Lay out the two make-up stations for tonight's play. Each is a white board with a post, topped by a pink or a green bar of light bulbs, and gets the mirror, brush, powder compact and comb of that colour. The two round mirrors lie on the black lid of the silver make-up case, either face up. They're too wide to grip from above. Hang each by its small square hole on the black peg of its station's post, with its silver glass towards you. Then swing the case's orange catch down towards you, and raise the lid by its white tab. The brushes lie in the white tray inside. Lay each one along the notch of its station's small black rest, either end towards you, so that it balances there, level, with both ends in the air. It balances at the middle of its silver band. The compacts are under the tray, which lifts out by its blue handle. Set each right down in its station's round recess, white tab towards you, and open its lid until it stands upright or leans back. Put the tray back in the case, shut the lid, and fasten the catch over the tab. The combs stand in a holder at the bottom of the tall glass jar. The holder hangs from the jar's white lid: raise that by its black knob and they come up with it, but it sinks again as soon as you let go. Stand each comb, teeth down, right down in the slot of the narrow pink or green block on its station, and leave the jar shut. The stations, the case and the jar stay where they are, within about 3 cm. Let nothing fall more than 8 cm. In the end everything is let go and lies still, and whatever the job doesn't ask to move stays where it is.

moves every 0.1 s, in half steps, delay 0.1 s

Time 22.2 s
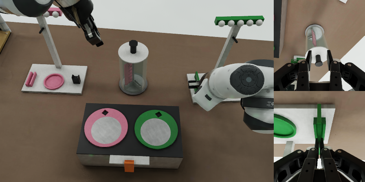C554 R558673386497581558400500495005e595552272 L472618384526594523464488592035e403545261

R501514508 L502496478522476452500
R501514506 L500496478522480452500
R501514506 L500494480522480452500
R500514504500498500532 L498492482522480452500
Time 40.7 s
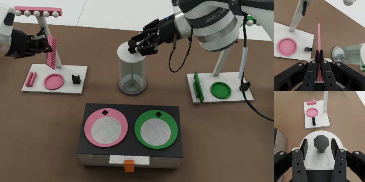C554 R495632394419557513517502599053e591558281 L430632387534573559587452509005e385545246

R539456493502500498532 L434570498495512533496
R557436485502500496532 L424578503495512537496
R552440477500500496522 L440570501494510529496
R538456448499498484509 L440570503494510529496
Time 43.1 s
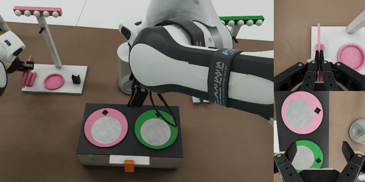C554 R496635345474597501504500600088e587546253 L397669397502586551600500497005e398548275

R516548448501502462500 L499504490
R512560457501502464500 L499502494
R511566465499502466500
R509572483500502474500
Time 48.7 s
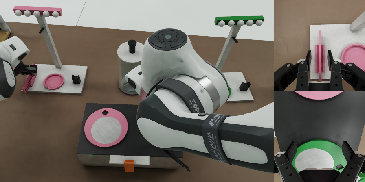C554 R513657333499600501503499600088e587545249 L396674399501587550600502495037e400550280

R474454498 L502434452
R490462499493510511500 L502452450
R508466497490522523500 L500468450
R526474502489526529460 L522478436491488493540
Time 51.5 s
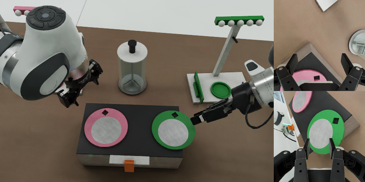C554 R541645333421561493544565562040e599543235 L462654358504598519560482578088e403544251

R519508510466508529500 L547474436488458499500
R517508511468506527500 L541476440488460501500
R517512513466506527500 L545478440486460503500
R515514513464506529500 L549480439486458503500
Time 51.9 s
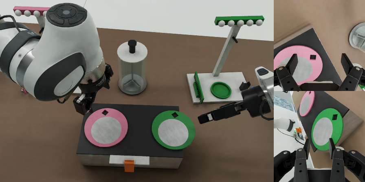C554 R545644332414550492539577551040e601543239 L473650351503599514546486588088e405545250

R511516515466504527500 L545484446486460503500
R509526515464502529500 L550486447486458503500
R506532518462502529500 L552486447484456503500
R502534520464500527500 L546488452484460503500
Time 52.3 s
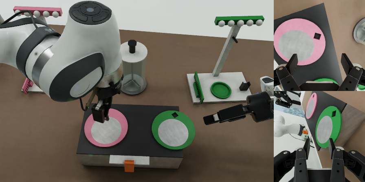C554 R548646331407536491531587538040e602544246 L483647343503600509530490595088e406545251

R502542522462500529500 L550500451484460503500
R502546522461498532500 L552514451484458505500
R502542522464498527500 L539520458487464507500
R504548522462496529500 L517546470491474507500
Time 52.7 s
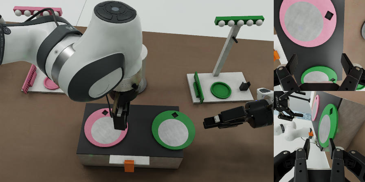C554 R549650331403522490520595524040e603546257 L494647336503600503513497599088e409545255

R504548522461496532500 L497568484495482508500
R504542520466494527500 L482566496499488508500
R498542518470494523500 L476572500501490508500
R489536517472492521500 L470574503505492510500
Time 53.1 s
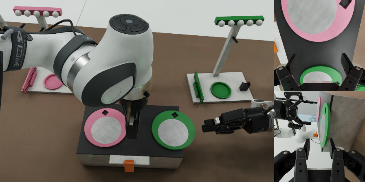C554 R549654332401509490508599510040e605551269 L499655333504600497506502600088e411546261

R473526512479492514500 L468554503507494511500
R463520509483490510500 L466536503509494511500
R452514506487490507500 L466516505509494511500
R448512505488490505500 L464508505509496511500
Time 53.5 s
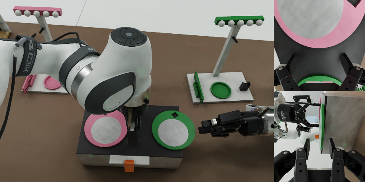C554 R547657332400502491502600504040e605554275 L499662333505600496505504600088e412547266

R450514502488490503500 L464508505509496511500
R460518502488490501500 L464508505509496511500
R466520503488492501500 L466506503509496511500
R470522503488492499500 L470506499507496509500
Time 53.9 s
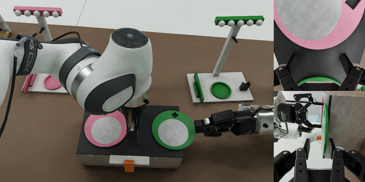C554 R542655332401500489500600505040e604554276 L498662334503600498504502600088e412547266

R470522503488494499500 L474504496505498506500
R468522501488494499500 L478504496
R466522499488494499500 L484502497
R472520498488492499500 L488502497
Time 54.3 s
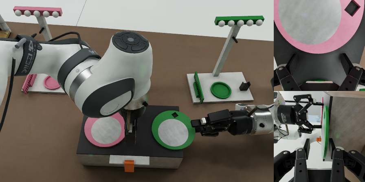C554 R539656332401500489500600505040e603554276 L496663334501600500503500600088e412547264

R478520498488492499500 L492502499
R482520500488494499500 L496504498
R486520501488494499500 L498504498
R486520501488494499500
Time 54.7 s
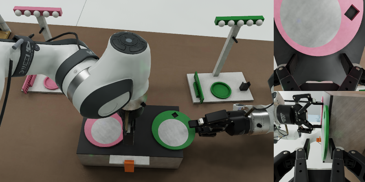C554 R538656332401500489500600504040e603554276 L495663333500600501503499600088e411547263

R486518501490494501460
R490514505492494501460
R495510508496496500460
R499504508498498500476
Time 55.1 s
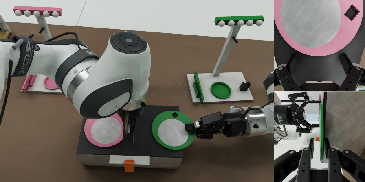C554 R536658331401500487500600500016e602555277 L495663333500600501503499600088e411547263

R503498506500498500493
R504496502500500500495
R504496498500500500495
R504496496502500500495
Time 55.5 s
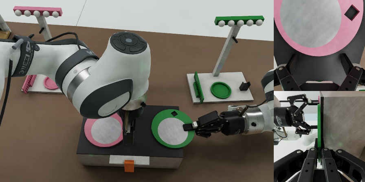C554 R536659333401500486500600499006e602556279 L495663333500600501503499600088e411547263

R504496496
R504496496
R504496496
R504496496
R504496496
R504496496
R504496496
R508468497504500500495 L488504499
R512438501508500499495 L476504500
R516416503512500499495 L466504499
R531406509524500496495 L456504498
R548410516534500495495 L449504496
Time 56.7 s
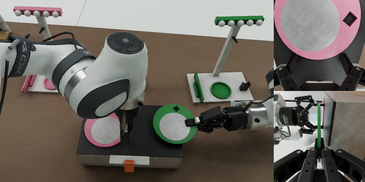C554 R537653335401501487500600504006e602554275 L492662334499600502501498600088e411546262

R541434508528500496495 L459504496496504498500
R547440514534498495495 L459504494496504496500
R548444518540498494495 L457504492494504497500
R535458515532496497495 L467506491493506495500
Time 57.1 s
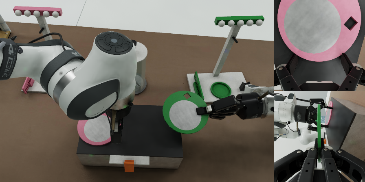C554 R544642338401506488503598520006e604549266 L486662335498600503501497600088e409546258

R542452520536496495495 L465506491493506495500
R546446526540494494495 L463504493493504495500
R536456519532496495495 L473504492493504495500
R542450524536494495495 L483504493495504494500
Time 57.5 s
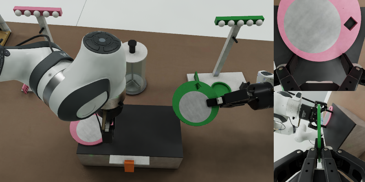C554 R550636342401511489506592538006e605548262 L480662335498600502501498600088e408545255

R547450528542494494495 L495504492495504494500
R555452535548492494495 L501504492493504495500
R562454543552492493495 L503504494493506495500
R563464549551490491495 L505504493493506495500
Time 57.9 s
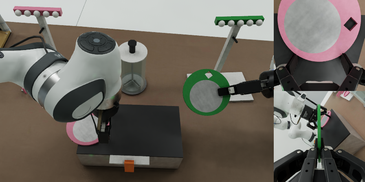C554 R557630347402516491508582556006e606547259 L478662335497600503501497600088e407545253

R561474553551488491495 L505504493493506495500
R557488557549486492495 L513476493493504495500
R555498559547486492495 L523448492493504495500
R540508549534488495495 L523442492493504495500
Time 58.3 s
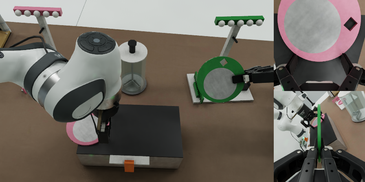C554 R567625354403524493510564576006e607547259 L478662335497600503501497600088e407545253

R541522557536486495495 L530432495495504492500
R546530564540484494495 L536428497495504492500
R553538574544482494495 L520434496488496479500
R557544581545482492495 L501442494481486468500
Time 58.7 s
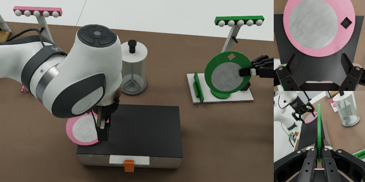C554 R574626361405529494509546588006e609549264 L478657334497600502500498600088e406545250

R542538565532484493495 L496454496483488469500
R542538567534484493495 L482460500481486468460
R542540569536482493495 L480464496479482464460
R533532555530486493495 L491466493483488469460
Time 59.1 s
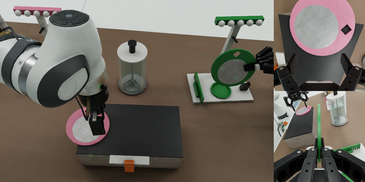C554 R581630370406534495505527596006e611553272 L475654335509599494491506599079e404545247

R540536563532484493495 L486468497483486467470
R544540568535482491495 L488468497479482464484
R535534557530486493495 L496468496483486469494
R524530572522488494495 L492468503483488469500
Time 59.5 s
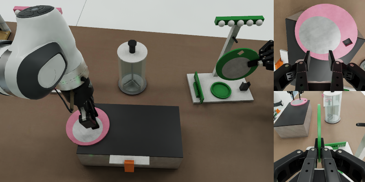C554 R587634378408538496500510599006e613557278 L469653334522597487481518597041e401545245

R514526585516490497495 L496466502483488469500
R507522598514490497495 L496466502481486468500
R501520580508492497495 L488466505477482464500
R497518554504492500495 L483464508474480460500
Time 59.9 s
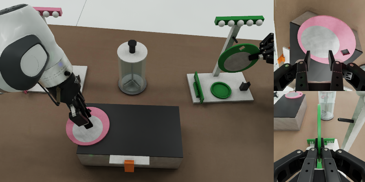C554 R591636387409541497497502600006e615562284 L465653334534592480474529592041e400544246

R493514531502494502495 L479464512470478456500
R491506517 L479464516468478457500
R491502509 L480466520466478457500
R491500507 L482470526466478457500
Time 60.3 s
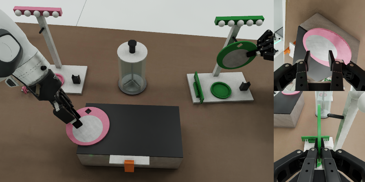C554 R591637392410542496496500600006e616565289 L458651333550582472467548581041e398544247

R493502507 L483472530464480457500
R495504507 L483474534462480455500
R498504504 L481474540460482455500
L480472548460482457500
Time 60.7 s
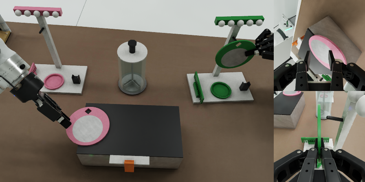C554 R590637393409541495494500600006e616566290 L451650331565566464467568565041e396544253

L481474554460484457500
L481478558460484459500
L487492557460484459500
L493506559460484459500
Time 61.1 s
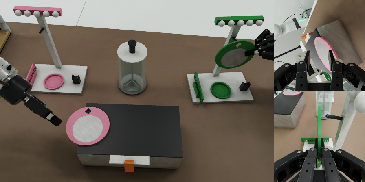C554 R590638393409541495494500600006e616567290 L445650331577546457473586544041e395546266

L499520556458486460500
L503530558456488462500
L503534560456490462500
L503538562458490461500
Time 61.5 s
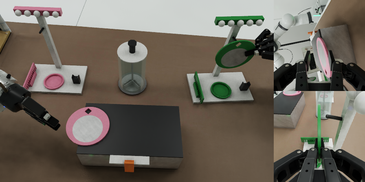C554 R590638393409541495494500600006e616567290 L443654331585524453483597520041e394551282

L509528559467492467500
L515520555475492472500
L528506548488492479500
L540492541497494484500
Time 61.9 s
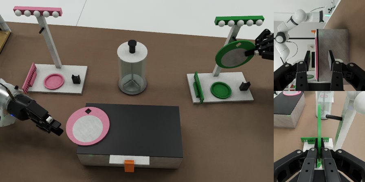C554 R590638393409541495494500600006e616567290 L444661331588506452494600500041e393559298

L547482534503494488500
L551478530505494490500
L549480528505492490500
L543482528505492492500
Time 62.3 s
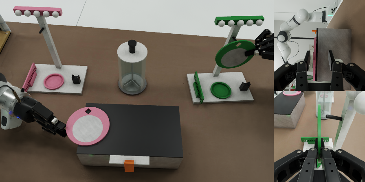C554 R590638393409541495494500600006e616567290 L448661330587502451496600497041e394561301

L537484529505490493500
L535484529507490493500
L535486531508490495500
L537484529508490495500
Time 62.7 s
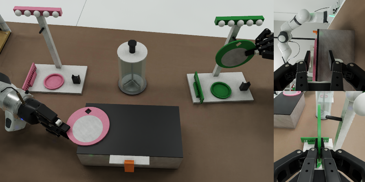C554 R590637393409541495494500600006e616567290 L451661329587500451497600496040e395561301

L539484529510490495500
L535482531510490495500
L529482534510490495500
L523482536510490495500
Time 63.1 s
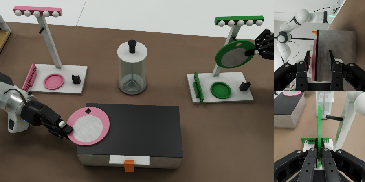C554 R590637393409541495494500600006e616567290 L453662328587500451497600496040e395561300

L519482538510490495500
L519482538510490495500
L517484531508492495460
L510488523506496495460
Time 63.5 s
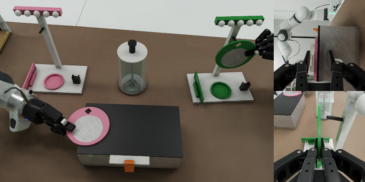C554 R590637393409541495494500600006e616567290 L455660330588500453498600498040e396560299

L503494514504498498461
L499500510502498498477
L497502506500500498492
L496502502500500498495
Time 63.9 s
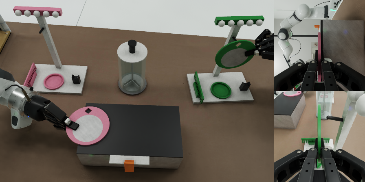C554 R590637392409541494494500600006e616567290 L456659332589501454499600500006e396559299

L498502502500500498495
L498504500500500498495
hold
hold
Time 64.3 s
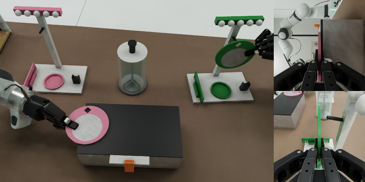C554 R590637393409541495494500600006e616567290 L456659332589501455499600500006e395559298

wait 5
R500502504 L496474502502500500495
R501502508498500498495 L491444507506498501495
R501504510 L489418509510498503495
R501502510 L472402519523494510495
R501502508 L458396526535490515495
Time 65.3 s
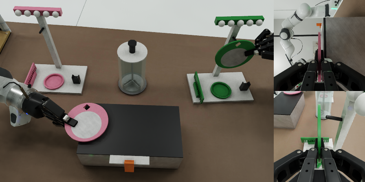C554 R590637393409541495495500600006e616567290 L455656334589501455501600503006e395558297

R503502508 L461416515527492516495
R503504514 L453424514532492521495
R502504520 L449432509536492525495
R502504520 L458454498526494522495
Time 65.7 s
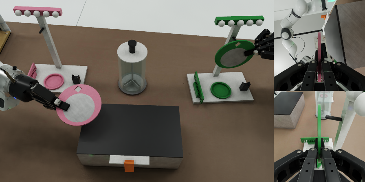C554 R590638393409542495495501600006e616567290 L450644341591511461497598520006e394552286

R502506524 L452448500532494523495
R502508528 L448444505536494525495
R501512538 L439440511543496528495
R500514546 L433434518549496530495
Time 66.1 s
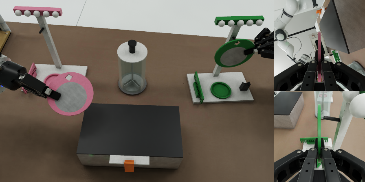C554 R590637394409542495495501600006e616567290 L444637346591524467488593535006e393548275

R501518552 L432440524551498532495
R499520552 L430448530551500532495
R500518544 L433462536551502534495
R501514532 L433472540549502534495
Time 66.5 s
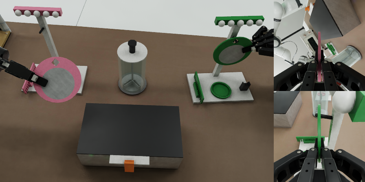C554 R590639398410543495495501600006e616570293 L436629353588542477476580556006e393545264

R502508524 L434484546549504534495
R502504518 L432490548547506534495
R501502516 L432500552547508534495
R501502514 L432506554545508536495
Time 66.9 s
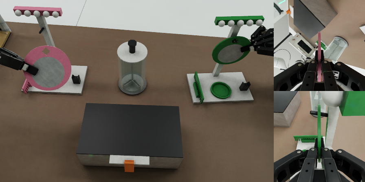C554 R590640400410543495495501600006e617573295 L427628362580559489467560573006e393545260

R501502512 L435512558544510538495
R501500508 L437518560544510538495
L455510540531508529495
L454514544529508530495
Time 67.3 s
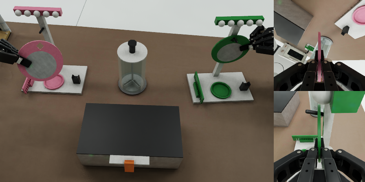C554 R589641402410543495495501600006e617574296 L419632372570572500462536585006e394545260

R502496498 L448518551531510533495
R502496496 L458514542525508528495
R500496496 L454516548525510530495
R500498496 L452518552525512532495
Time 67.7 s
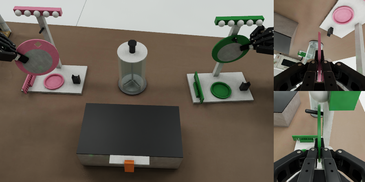C554 R590641402409542494494501600006e618575297 L414635379561579509462519590006e394545261

L456514546523510528495
L468506547516508521495
L478500546509504515495
L482496546507504513495
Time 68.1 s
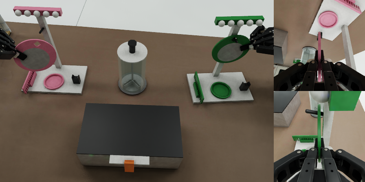C554 R590640402409542494494501600006e618575297 L409639386553583514465507593006e394545264

L484494544505502514495
L485494539505502512495
L485492533505502510495
L487490529505502510495
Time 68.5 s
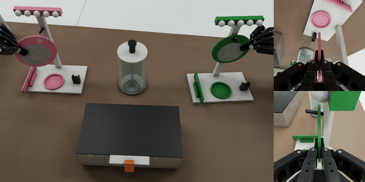C554 R590640402409542494494501600006e618575297 L409639391551584515465504594006e394546269

L486490525505502510495
L486490525505502510495
L488490523503502510495
L487490517503502510495
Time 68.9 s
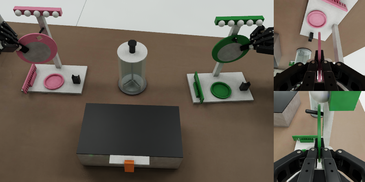C554 R590640402409542494494501600006e618575297 L408640395551585516466503594006e394547271

L489488511503500510495
L491488507503500510495
L490488503503500508495
L490486503503500508495
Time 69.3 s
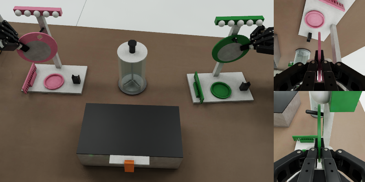C554 R590640402409542494494501600006e618575297 L408640396550585516466502594006e394547273

L490486503503500508495
L492488501503500508495
L496490498
L498492496
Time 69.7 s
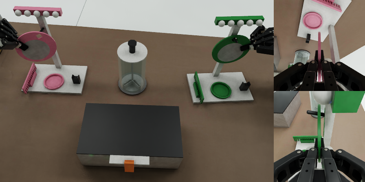C554 R590640402409542494494501600006e618575297 L407639397548586517468500595006e394547273

L499492494
L497494492
L497494492
L499496492
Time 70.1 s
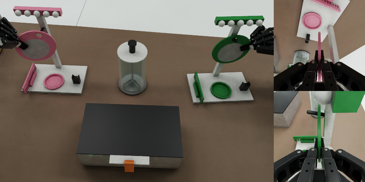C554 R590640402409542494494502600006e618575297 L407639397547587517467499594006e394547273

L501500492
L503502492
L503504492
L501504494
